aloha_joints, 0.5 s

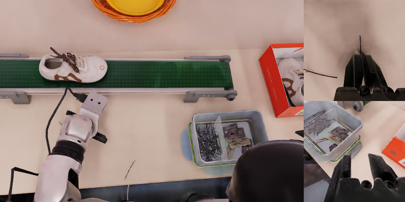R joints 10 -50 -25 11 21 5 74, 228 -284 105, 57 58 -58, 71 -71 -2, 26. L joints -33 61 -32 11 -46 55 -19, 290 241 12, 34 -16 -93, -42 -91 0, 1. Camera -3 195 852, 40 -13 -91, -4 -99 12
[-0.573, 1.066, -0.564, 0.195, -0.810, 0.960, -0.324, 0.02, 0.167, -0.880, -0.439, 0.199, 0.365, 0.094, 1.285, 0.32]

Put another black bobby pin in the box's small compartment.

[-0.706, 1.097, -0.631, -0.114, -0.844, 1.196, -0.320, 0.00, 0.167, -0.880, -0.439, 0.199, 0.365, 0.094, 1.285, 0.32]
